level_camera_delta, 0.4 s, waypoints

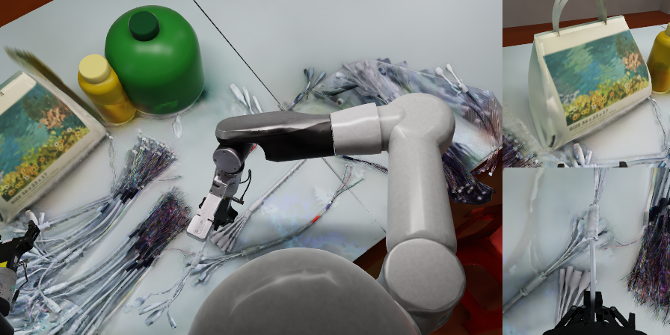R -88 996 222, -22 89 -40, -91 -4 41, 6. L -524 922 187, -27 58 77, 94 0 33, 69. Camera 1091, 0 94 35, 100 0 0

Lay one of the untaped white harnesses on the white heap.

R364502425501519499494
